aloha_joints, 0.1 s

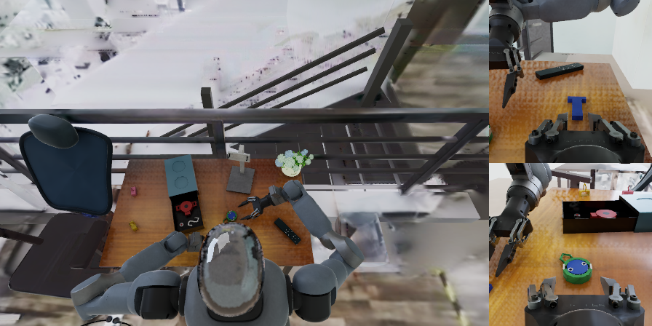R joints -28 56 -13 79 16 -2 -73, 420 -1 32, -16 85 -50, 98 19 0, 67. L joints 56 -32 18 -108 -28 -8 37, 268 1 23, 8 -94 -34, -100 -8 0, 31. Camera -94 -32 1268, 55 1 -84, -1 -100 -1
[0.978, -0.558, 0.315, -1.878, -0.493, -0.142, 0.654, 0.30, -0.494, 0.976, -0.226, 1.383, 0.287, -0.038, -1.276, 0.65]

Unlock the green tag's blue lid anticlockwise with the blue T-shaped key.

[0.978, -0.558, 0.315, -1.878, -0.493, -0.142, 0.654, 0.31, -0.478, 0.993, -0.237, 1.362, 0.281, -0.031, -1.287, 0.64]
